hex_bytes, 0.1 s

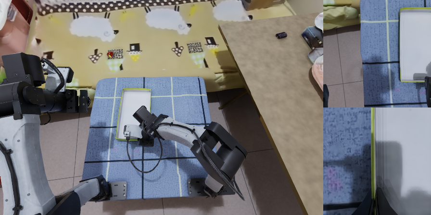R -90 776 211, -44 90 -4, 0 4 100, 3. L -287 488 261, -2 88 47, 100 1 1, 98. Camera 865, 1 90 44, 100 -2 0

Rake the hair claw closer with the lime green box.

8448E66F87348B1911FE4800800800800800800000
